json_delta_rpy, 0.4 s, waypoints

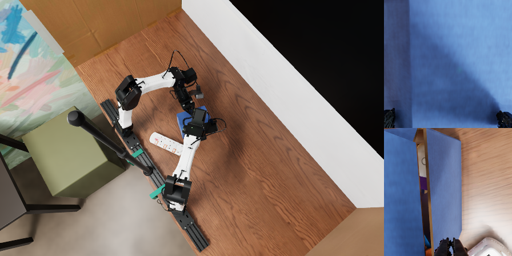R 308 -5 177, 27 18 -95, -31 -91 -26, 0. L 343 108 153, -2 -70 -72, -23 -69 68, 63. Camera 56 -272 1349, 19 24 -95, 81 -59 1

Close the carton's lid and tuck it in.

{"right": {"position": {"x": 1.7, "y": 10.4, "z": -8.4}, "rotation": {"roll": -0.3, "pitch": -0.1, "yaw": -0.4}}, "left": {"position": {"x": -0.1, "y": -0.1, "z": 0.0}, "rotation": {"roll": 0.1, "pitch": -0.1, "yaw": 0.0}, "grip": 0.67}}
